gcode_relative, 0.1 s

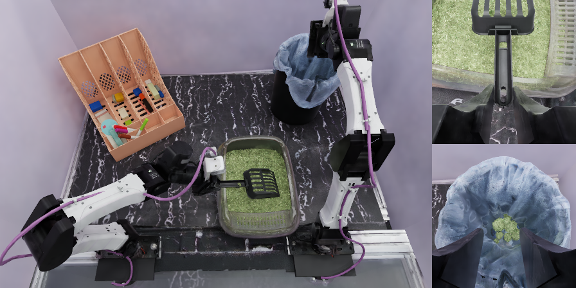R 536 -314 341, 87 -2 -49, -2 -100 0, 50. L 160 16 138, 10 -86 -50, -99 -12 1, 21. Camera -182 6 952, 51 1 -86, -1 -100 -2

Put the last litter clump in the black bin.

T1 G91 G1 X-25.1 Y13.3 Z2.4 A0.1 B-0.3 C1.9 S50.2
T2 G91 G1 X0.3 Y-0.1 Z-3.2 A0.7 B0.0 C0.0 S0.0
